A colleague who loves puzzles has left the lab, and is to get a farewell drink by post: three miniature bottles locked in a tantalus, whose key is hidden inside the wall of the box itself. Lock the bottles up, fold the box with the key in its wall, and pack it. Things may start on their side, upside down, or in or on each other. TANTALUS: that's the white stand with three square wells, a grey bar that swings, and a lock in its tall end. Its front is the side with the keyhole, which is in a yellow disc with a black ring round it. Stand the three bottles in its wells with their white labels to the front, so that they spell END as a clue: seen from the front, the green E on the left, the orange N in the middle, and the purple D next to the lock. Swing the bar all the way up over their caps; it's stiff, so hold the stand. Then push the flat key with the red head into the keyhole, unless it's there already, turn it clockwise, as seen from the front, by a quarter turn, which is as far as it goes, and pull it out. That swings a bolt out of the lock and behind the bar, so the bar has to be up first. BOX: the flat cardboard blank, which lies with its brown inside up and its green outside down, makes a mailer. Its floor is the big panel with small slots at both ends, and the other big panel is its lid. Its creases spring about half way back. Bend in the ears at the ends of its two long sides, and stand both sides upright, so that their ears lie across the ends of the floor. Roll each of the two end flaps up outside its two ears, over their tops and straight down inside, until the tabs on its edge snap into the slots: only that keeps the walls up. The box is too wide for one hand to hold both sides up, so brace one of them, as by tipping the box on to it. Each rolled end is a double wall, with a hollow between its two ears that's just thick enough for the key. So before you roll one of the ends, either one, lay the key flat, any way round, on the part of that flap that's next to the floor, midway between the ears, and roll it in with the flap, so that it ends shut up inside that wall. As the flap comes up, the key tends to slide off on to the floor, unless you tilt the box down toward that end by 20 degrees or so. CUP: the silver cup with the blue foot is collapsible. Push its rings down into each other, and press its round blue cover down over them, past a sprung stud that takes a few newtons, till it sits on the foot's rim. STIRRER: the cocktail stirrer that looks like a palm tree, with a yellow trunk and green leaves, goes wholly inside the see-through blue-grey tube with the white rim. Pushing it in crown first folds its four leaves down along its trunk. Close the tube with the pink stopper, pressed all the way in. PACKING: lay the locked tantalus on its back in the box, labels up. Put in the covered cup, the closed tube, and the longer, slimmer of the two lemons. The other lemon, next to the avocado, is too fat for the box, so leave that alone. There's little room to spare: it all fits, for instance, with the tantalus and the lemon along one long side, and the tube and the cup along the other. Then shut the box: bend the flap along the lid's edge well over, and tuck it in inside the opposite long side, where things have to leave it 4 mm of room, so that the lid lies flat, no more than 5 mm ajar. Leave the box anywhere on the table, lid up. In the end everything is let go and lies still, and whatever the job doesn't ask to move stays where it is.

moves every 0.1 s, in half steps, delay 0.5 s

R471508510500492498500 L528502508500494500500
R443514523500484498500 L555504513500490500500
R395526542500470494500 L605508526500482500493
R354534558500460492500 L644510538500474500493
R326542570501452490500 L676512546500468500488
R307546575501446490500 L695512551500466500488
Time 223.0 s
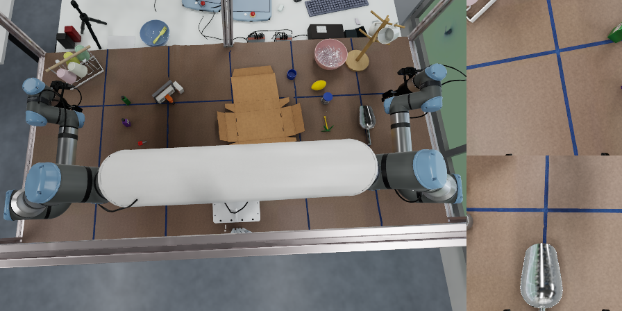C577 R703853407488599504599512506088 L284852389499600501599501487088

R297548578501444490500 L705514552500464498487
R293550578501442490500 L709514552500462498490
R291550580501442490500 L711514552500462498489
R291550580501442490500 L711514554500462498490
R301548577501444490500 L713516554500462500489
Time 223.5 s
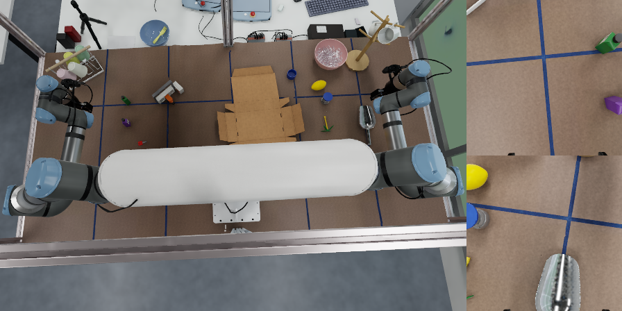C577 R688857413491600502597509521088 L299854393499600500600501497082

R314546571500448492500 L713516552500462500491
R346538557500458492500 L713516552500462500488
R377530545500466494500 L713516552500462500491
R418520529500478496500 L700514548500464498490
R451512517500486498500 L686512545500466498492
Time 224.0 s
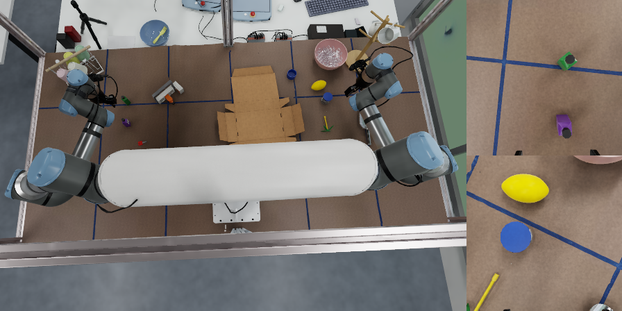C577 R658864425496600500587504548088 L330856401499600500599501517070

R473508508500492498500 L648510535500474498493
R488504505 L617508527500480500500
R494502502 L577506519500486500500
L547504511500492500500
L526502507
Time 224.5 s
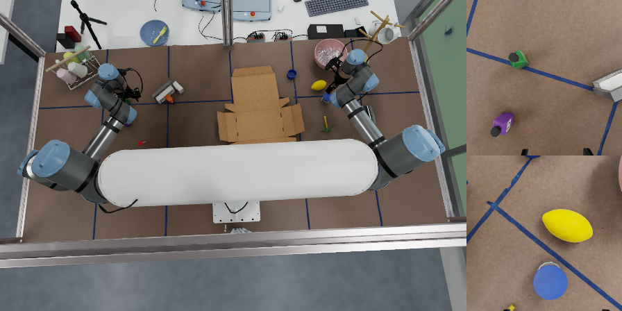C577 R636870433499600500576501566088 L361858409500600500593500536058

L512500503
L506500502
hold
hold
hold
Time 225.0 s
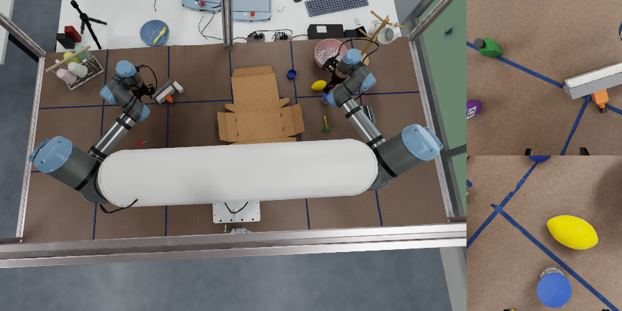C577 R634870434500600500574500567088 L377859413500600500589500545052

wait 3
R504522498 L521512515512496509500
R508544496 L542522529521492515500
R516580493500502502489 L581540555539484526500
R523610489500502500489 L614554577554478537500
R523616489500502500488 L639564592564472544500
R521614489 L654568603571470548500
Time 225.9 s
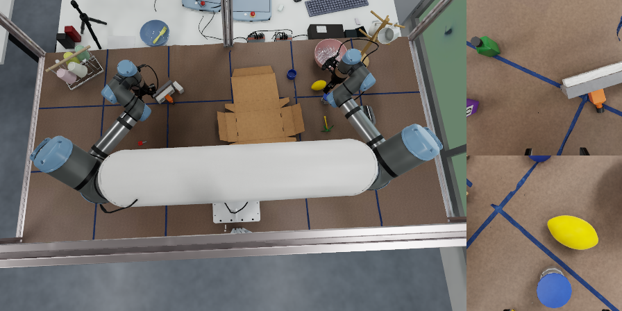C577 R634870434500600500574500568088 L378860414500600500589500546052

R515594491 L658572603575468550500
R510578495 L660572603577468551500
R506554496 L645574591568472544500
R504534496 L632576580558478539500
R502520498500500500460 L605582560541486526500
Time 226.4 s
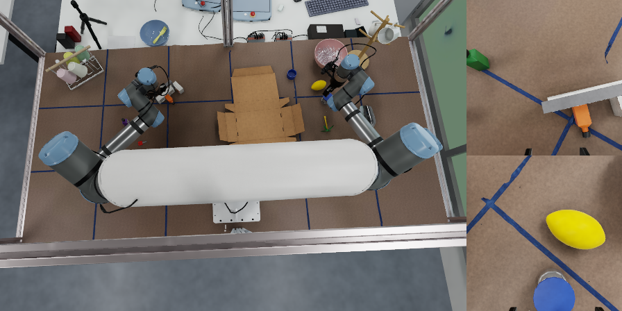C577 R635882433499600500574500567077 L390866422483597519584504554052

R502510498500500500460 L582586545525492517500
R502506500500500500460 L556580531514496509500
R502504500 L541574522508498504500
R502504500500500500460 L525554513
R502502500500500500460 L516534507
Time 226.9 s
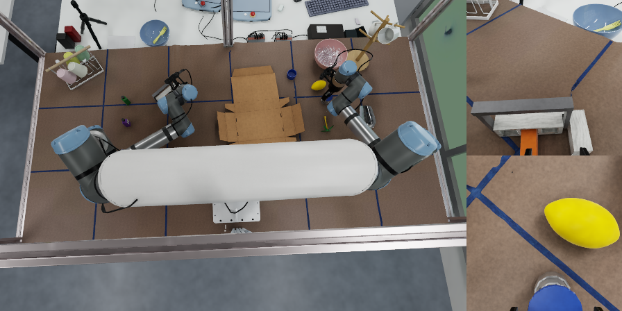C577 R637892432500600500574500567076 L411878437456577546574502568052

R500502500500500500460 L508520504
R500500500500500500460 L504510502
L502504502
hold
hold
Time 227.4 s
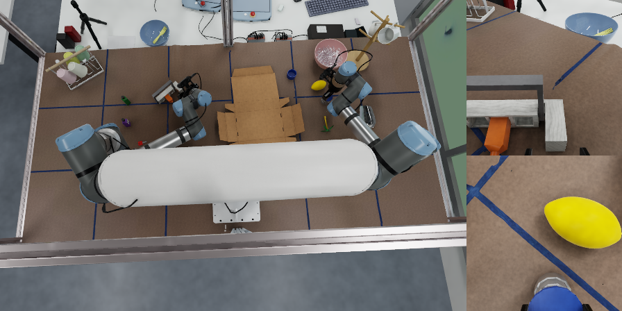C577 R637893432499600500574500567056 L420889442450571551572501570052

hold
hold
R494470500 L485518513500500500494
R488442499 L472538528500500500494
R480416503 L455560545500498500492
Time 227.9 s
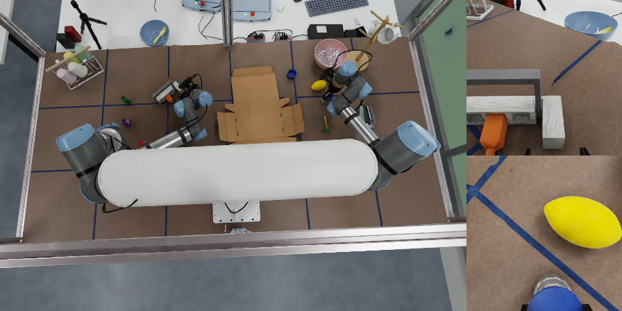C577 R637893432499600500574500567056 L420891442450570551572500570052

R474398504 L442574559
R463404518500498500490 L445570557
R450412529500496500490 L451562549
R431434554500490500490 L464542534
R413454575500486502490 L477526523
R390472602500482502490 L485512513500500500460
R371484623500478502490 L492504508500500500460
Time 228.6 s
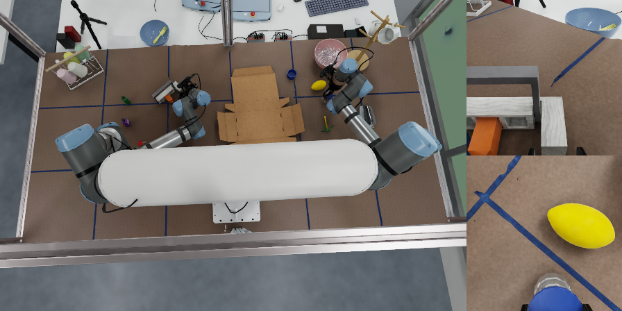C577 R635885432500600500574500567056 L416898447450570551571500570045

R356492638500476500490 L494500504500500500460
R343496645500474500490 L496500504
R341498647500474500490 L496498502500500500467
R341498647500474500490 L498500502500500500469
R358500632502476500490 L498500502500500500469
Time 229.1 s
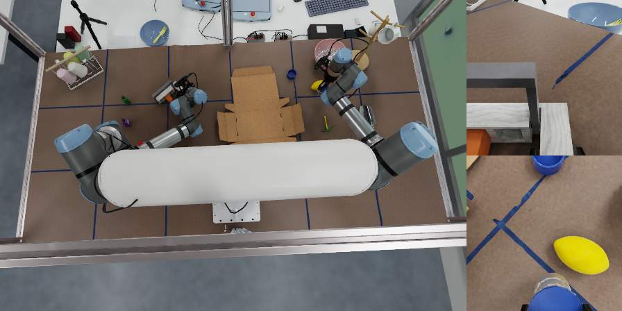C577 R624876441500600500571500571056 L412904452450570551571500570044

R373502615502480500490 L498500500500500500469
R405512587502484500490
R430524562500490500490
R456536539500494500490
R473546522
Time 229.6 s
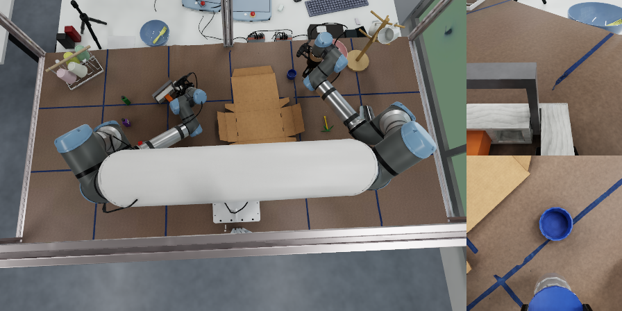C577 R602876462499600500561501579056 L411904452450570551571500570031

R483538513
R490528507
R494516504
R496508502
R496502502
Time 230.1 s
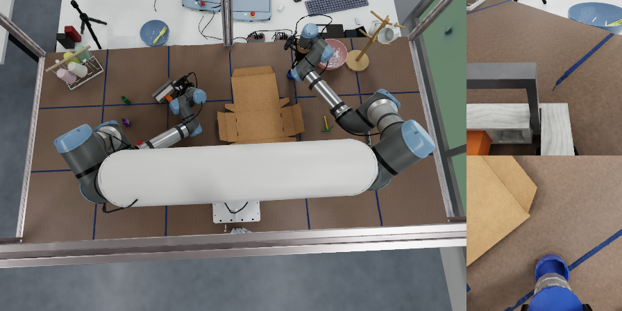C577 R589878474500600500555500583056 L411904452450570551571500570031

R496500502
R496500502
hold
hold
hold
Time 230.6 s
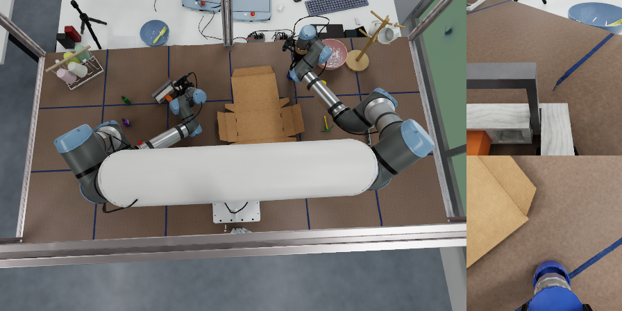C577 R588882475500600500555500584056 L411904452450570551571500570031

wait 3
R500504500 L502476500
R500510502 L502452500
R500514502 L498434494
R500516502 L491426487498500500490
R500518502 L487438483486504495490
R500518500 L489454477475510491490
R500520500 L488468473463516486490
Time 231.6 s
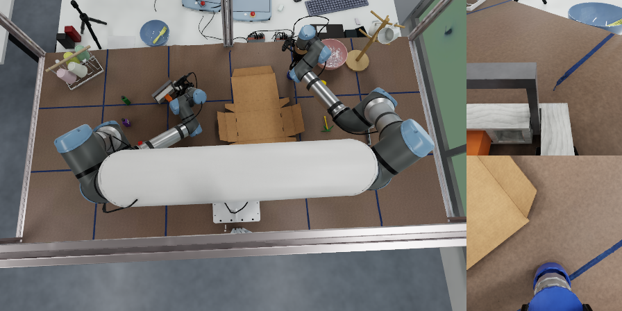C577 R587882476500600500555500584056 L411904452450570551571500570031

R500522500 L488476471455520483490
R500528500 L486482461445524479490
R500534500 L485484453437526476490
R500536500 L482484439426532470490
R500536500 L480484429416536467490
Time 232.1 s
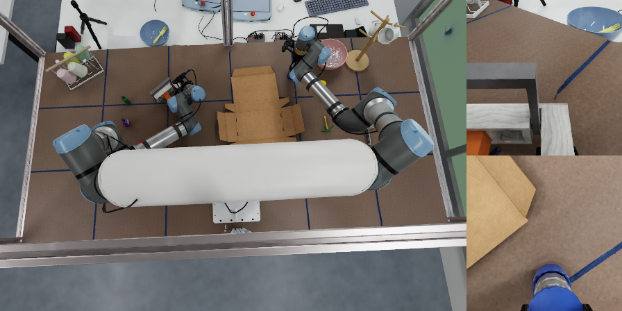C577 R587885476500600500555500584056 L411895450452574548573502569031

R500532500 L477482421408540463490
R500526500 L477480415404542460490
R500518500 L475480412400542460490
R500512500 L479476413400542458490
R500506500 L481476415400542458490
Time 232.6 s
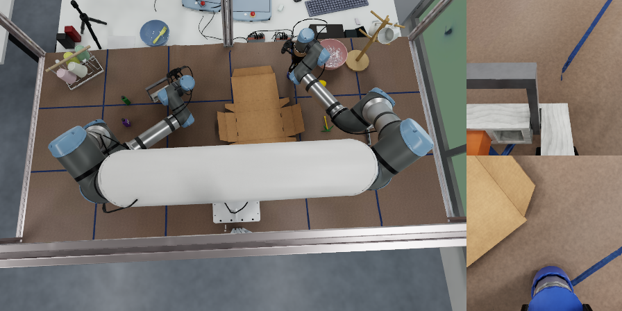C577 R587889476500600500555500584056 L409893443466590528581513557031

L481474415400540458490
L482474423408536461490
L484476431416532463490
L487480445430528468490
L490484457441522473490
